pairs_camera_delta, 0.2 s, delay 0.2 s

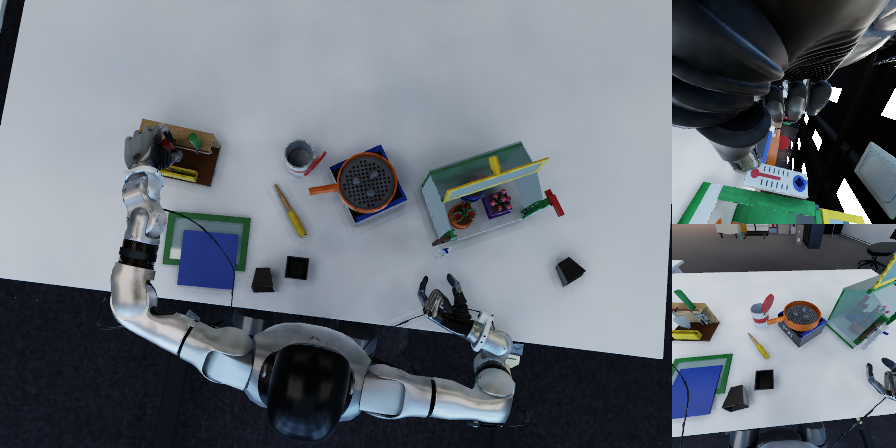R 198 107 1398, -10 -99 7, 99 -10 -1, 36, tips -13 -72 135, -13 -122 132, 0 -81 80, 14 -82 76, 29 -85 72. L -310 -148 1371, 41 -8 91, -38 -92 9, 12, tips -4 79 131, -8 105 129, -1 80 80, 14 84 74, 31 84 74. Camera 1461, 0 -15 -99

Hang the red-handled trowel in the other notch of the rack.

R: position x=+0 y=+0 z=+0 rotation rx=+0.1 ry=-0.1 rz=+0.1 grip=+4 thumb thumb_x=+0 thumb_y=+0 thumb_z=+0 index index_x=+0 index_y=+0 index_z=+0 | L: position x=-1 y=-11 z=+4 rotation rx=-0.3 ry=-0.9 rz=-0.6 grip=-12 thumb thumb_x=+0 thumb_y=-1 thumb_z=+0 ring ring_x=+0 ring_y=+0 ring_z=+0
